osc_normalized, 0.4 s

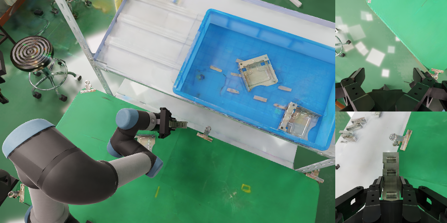R 573 -317 82, 46 -44 -77, -87 -37 -32, 29. L 329 251 324, -1 -1 -100, -65 -76 1, 85. Camera 197 -480 1135, 37 18 -91, 44 -90 0

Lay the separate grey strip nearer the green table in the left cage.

[-0.530, 0.308, -0.029, 0.047, 0.423, 0.061, 1.00, 0.000, 0.000, 0.000, 0.000, 0.000, 0.000, -1.00]
